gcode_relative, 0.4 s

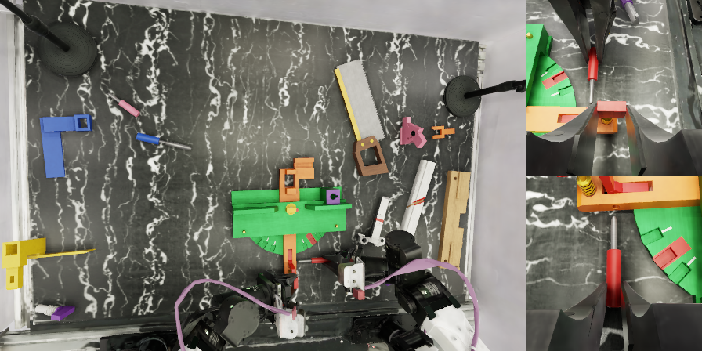R 201 -114 21, -6 83 -55, 100 3 -8, 13. L 170 -13 75, 4 -97 -26, -100 -4 1, 25. Camera 458 179 723, -6 -18 -98, 2 -98 18

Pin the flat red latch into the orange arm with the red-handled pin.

T1 G91 G1 X-0.8 Y0.2 Z0.3 A0.1 B-0.2 C0.0 S0.0
T2 G91 G1 X0.0 Y0.0 Z0.0 A0.0 B0.0 C0.0 S0.0
